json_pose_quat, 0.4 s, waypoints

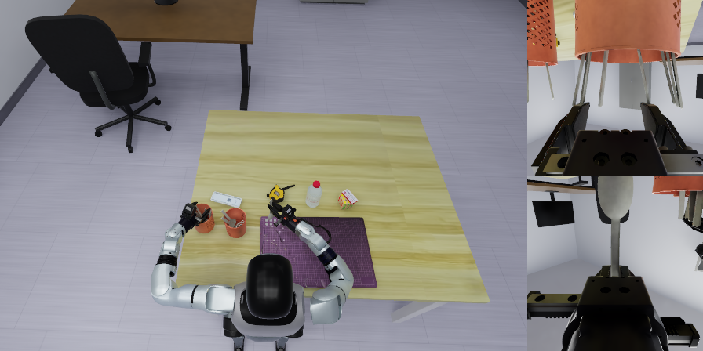R 368 27 196, 62 78 1, -78 62 0, 9. L 356 295 159, 89 -35 -30, 37 93 0, 56. Camera -184 20 1184, 57 4 -82, 9 -100 1
{"right": {"position": [0.368, 0.027, 0.196], "rotation": [0.641, -0.306, 0.634, 0.307], "gripper": 0.009}, "left": {"position": [0.356, 0.295, 0.159], "rotation": [0.580, 0.152, 0.793, -0.109], "gripper": 0.056}}

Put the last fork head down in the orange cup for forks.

{"right": {"rotation": [0.640, -0.306, 0.634, 0.306], "gripper": 0.000}, "left": {"position": [0.369, 0.259, 0.168], "rotation": [0.582, 0.157, 0.784, -0.146]}}
